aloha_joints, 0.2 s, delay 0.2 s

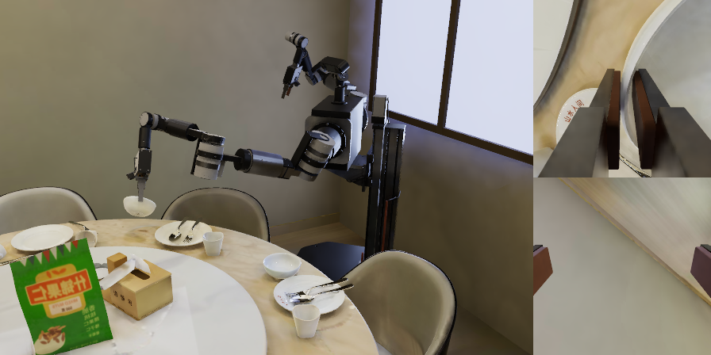R joints 13 47 47 -109 101 132 -112, 449 -440 309, 32 0 -95, 1 100 0, 74. L joints -26 45 25 -73 -85 108 -59, 627 739 139, -13 48 -87, 58 -67 -46, 6. Torso joints 405. Base. Head 46 34. Camera -361 2206 843, 31 -89 -34, -94 -33 0
[-0.447, 0.790, 0.429, -1.279, -1.490, 1.890, -1.021, 0.08, 0.221, 0.812, 0.819, -1.896, 1.771, 2.303, -1.948, 1.00, 0.405, 0.000, 0.000, 0.000, 0.801, 0.598]

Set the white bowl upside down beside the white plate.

[-0.434, 0.498, 0.258, -1.278, -1.653, 1.666, -1.063, 0.00, 0.221, 0.812, 0.819, -1.896, 1.771, 2.303, -1.948, 1.00, 0.405, 0.000, 0.000, 0.000, 0.800, 0.598]
